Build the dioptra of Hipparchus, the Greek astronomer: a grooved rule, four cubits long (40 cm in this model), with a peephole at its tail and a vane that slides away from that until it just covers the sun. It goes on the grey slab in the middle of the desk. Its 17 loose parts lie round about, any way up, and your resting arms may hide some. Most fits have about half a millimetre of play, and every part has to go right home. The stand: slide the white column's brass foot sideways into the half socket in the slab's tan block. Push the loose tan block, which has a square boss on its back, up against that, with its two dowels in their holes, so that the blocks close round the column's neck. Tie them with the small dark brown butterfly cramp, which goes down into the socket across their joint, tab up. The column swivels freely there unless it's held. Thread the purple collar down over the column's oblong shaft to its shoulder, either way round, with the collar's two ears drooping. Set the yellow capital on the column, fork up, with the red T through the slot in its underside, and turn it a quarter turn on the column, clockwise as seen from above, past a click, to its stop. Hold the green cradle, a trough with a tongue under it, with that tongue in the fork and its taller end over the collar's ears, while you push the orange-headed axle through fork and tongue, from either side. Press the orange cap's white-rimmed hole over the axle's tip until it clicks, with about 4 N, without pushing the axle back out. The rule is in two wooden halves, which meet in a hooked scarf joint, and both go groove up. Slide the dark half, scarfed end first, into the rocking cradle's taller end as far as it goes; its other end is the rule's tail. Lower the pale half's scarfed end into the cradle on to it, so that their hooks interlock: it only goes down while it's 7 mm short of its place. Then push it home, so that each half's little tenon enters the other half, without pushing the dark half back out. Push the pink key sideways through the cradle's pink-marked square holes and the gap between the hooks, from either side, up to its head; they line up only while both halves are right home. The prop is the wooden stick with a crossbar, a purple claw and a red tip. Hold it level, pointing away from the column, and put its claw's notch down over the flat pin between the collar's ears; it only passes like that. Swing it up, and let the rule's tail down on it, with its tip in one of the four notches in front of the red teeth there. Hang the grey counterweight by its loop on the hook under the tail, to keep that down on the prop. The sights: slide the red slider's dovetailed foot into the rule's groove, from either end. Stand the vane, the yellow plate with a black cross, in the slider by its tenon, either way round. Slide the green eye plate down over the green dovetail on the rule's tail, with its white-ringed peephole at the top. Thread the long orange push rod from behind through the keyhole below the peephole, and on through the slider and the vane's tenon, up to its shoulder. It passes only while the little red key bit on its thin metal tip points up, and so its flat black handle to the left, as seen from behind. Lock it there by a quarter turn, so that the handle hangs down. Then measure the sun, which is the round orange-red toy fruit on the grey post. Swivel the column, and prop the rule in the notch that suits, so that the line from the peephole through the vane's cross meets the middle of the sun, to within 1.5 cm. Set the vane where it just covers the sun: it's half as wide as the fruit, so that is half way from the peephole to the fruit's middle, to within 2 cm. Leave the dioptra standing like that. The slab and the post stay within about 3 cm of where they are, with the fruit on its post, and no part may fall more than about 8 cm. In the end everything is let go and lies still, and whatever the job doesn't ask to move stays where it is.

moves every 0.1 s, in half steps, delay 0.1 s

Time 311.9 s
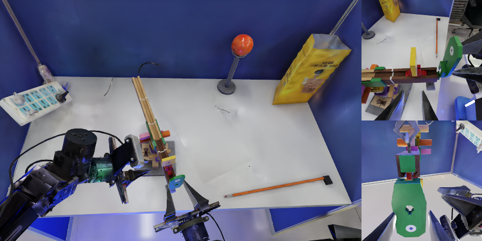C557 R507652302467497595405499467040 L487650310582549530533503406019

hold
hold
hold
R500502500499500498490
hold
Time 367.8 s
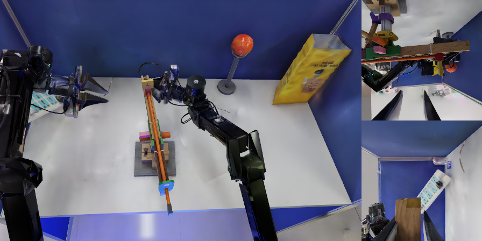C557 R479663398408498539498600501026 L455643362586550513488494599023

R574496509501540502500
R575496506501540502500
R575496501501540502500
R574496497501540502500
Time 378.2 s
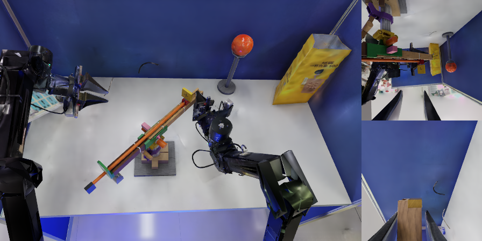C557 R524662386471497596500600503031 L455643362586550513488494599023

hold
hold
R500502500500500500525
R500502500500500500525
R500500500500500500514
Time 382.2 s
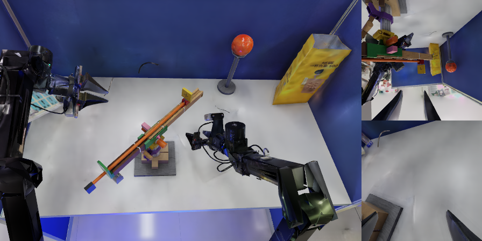C557 R523696362434553553575542551085 L455643362586550513488494599023

R478528456515424477500
R475516451518424489500
R475510449522424496500
R472500452527426506500
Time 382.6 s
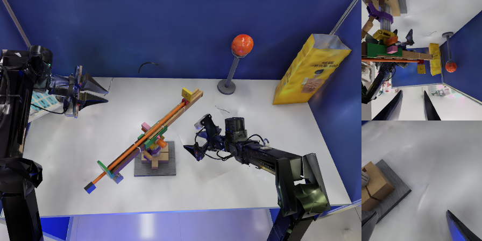C557 R519699355422556527548526584085 L455643362586550513488494599023

R469492451530428513500
R459488455533432522500
R452488459533434529500
R443508468524450526500
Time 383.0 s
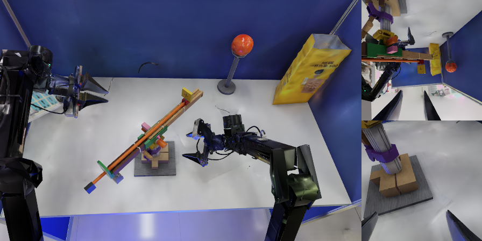C557 R513698349411545503507507600085 L455643362586550513488494599023

R433524474513466520500
R455518483503482511500
R481500492500492508500
R499490496498498506500
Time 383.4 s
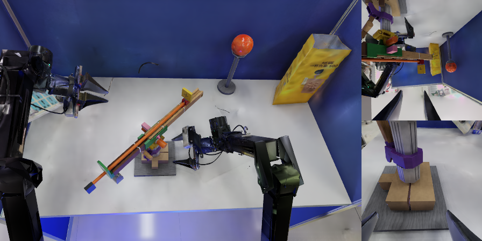C557 R504702346408539493492500600085 L455643362586550513488494599023

R500494494496498505500
R500494492494498505500
R500494494494498505500
R500496494495498503500
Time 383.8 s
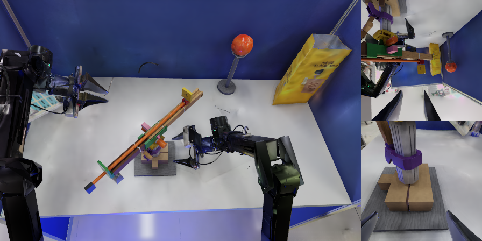C557 R505702346408538493492500600085 L455643362586550513488494599023

R499496496
hold
hold
hold
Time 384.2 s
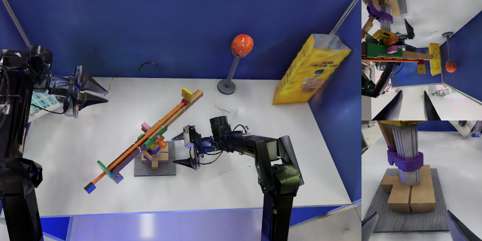C557 R504701345408537492491501600085 L455643362586550513488494599023

hold
R483506501499502502500
R468512501
R456518500
R456520500
R465518504
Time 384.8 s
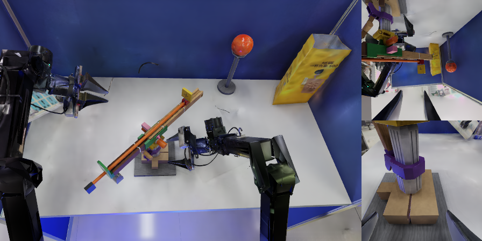C557 R498703345407535491491501600085 L455643362586550513488494599023

R474516505
R484512506501504498494
R490510505501504498494
R496508505501504496488
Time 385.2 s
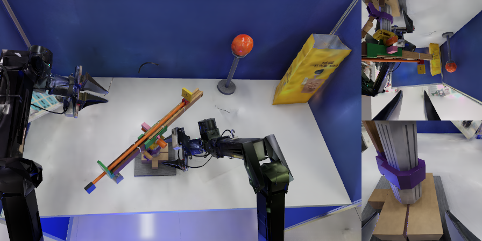C557 R494704345407535491491501600081 L455643362586550513488494599023

R499508502501502496491
R499508502501502496495
R499508502
R499506502
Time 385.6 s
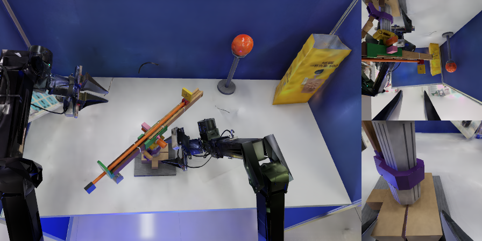C557 R494705345407535492492501600072 L455643362586550513488494599023

R499506502
R500504500500502500487
R500502500500500500487
R499500502500500500492
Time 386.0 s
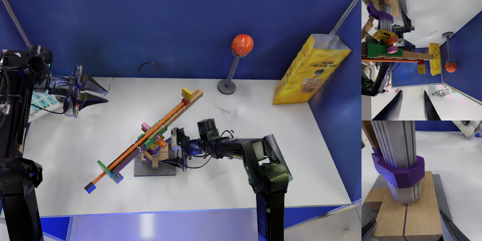C557 R494705345407536493493501600066 L455643362586550513488494599023

R500500500500500500494
R500500500500500500494
R500500500500500500494
hold
R500500500500500500504
hold
R500500500500500500490
R500500500500500500504
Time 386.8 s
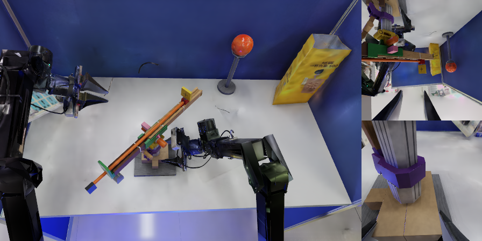C557 R494705345407536493493501600066 L455643362586550513488494599023

hold
R500500500500500500514
hold
hold
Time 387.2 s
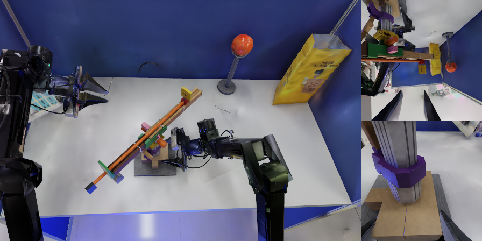C557 R494705345407536493493501600078 L455643362586550513488494599023

R500500500500500500492
R500500500500500500491
R500500500500500500494
hold
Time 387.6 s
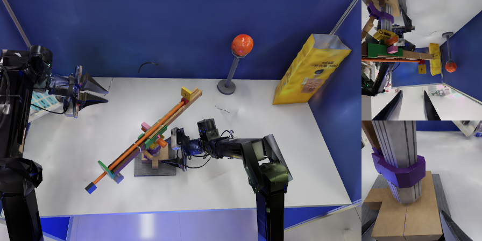C557 R494705345407536493493501600070 L455643362586550513488494599023

hold
hold
R500500500500500500514
R500500500500500500514
R500500500500500500508
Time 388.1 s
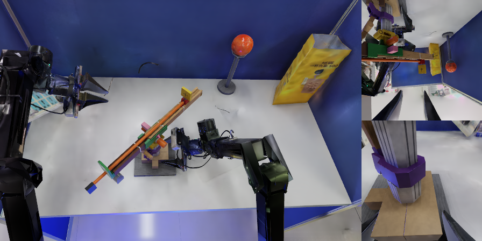C557 R494705345407536493493501600083 L455643362586550513488494599023

hold
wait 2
R512494501
R527490502
R551478503
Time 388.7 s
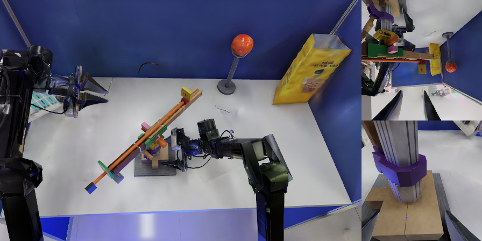C557 R496706345408537492493502600083 L455643362586550513488494599023

R568466503
R573464501
R568466497
R550472494
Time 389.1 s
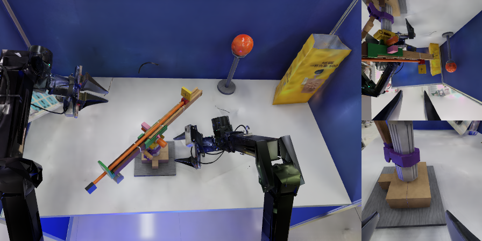C557 R509701347408538494494502600083 L455643362586550513488494599023

R531478493
R512484493
R503486497
R501488498
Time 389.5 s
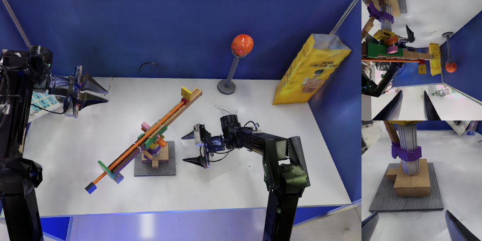C557 R513700346408538493493502600083 L455643362586550513488494599023

R501488498
R499488498
R499488498
R500490500
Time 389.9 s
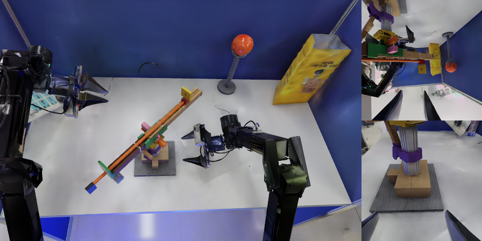C557 R513699346407537493493501600083 L455643362586550513488494599023

R500496500
hold
hold
hold
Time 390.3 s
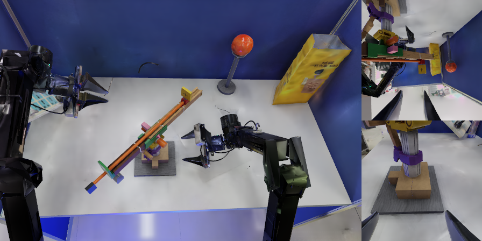C557 R513698346407536492492501600083 L455643362586550513488494599023

hold
hold
hold
hold
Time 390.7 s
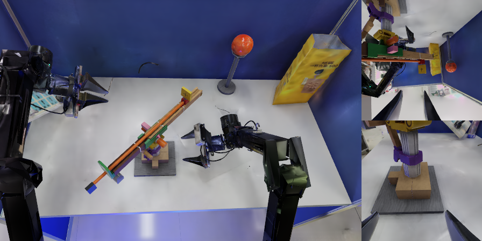C557 R513698346407536492492501600083 L455643362586550513488494599023

hold
hold
hold
hold
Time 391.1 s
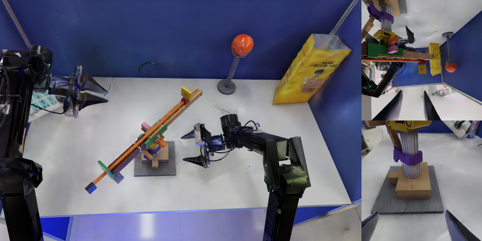C557 R513698346407536492492501600083 L455643362586550513488494599023

hold
hold
hold
hold
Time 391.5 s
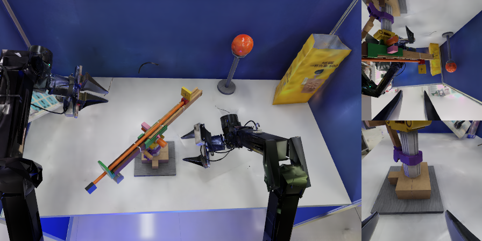C557 R513698346407536492492501600083 L455643362586550513488494599023

done
